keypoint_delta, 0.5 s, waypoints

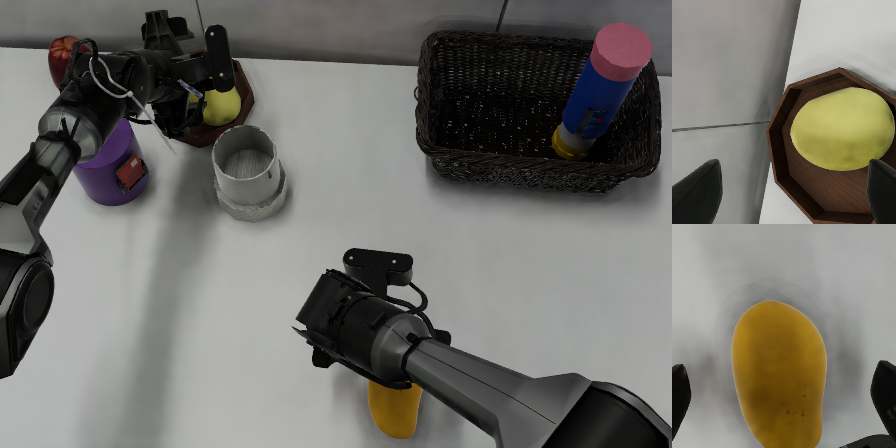R 61 882 239, 28 96 8, 94 -26 -21, 99. L -177 832 581, 20 77 60, 15 58 -80, 75. Camera 951, 0 91 41, 100 0 0

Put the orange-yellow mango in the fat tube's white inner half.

R509530507496501500503498495 L500499499500502494499498502
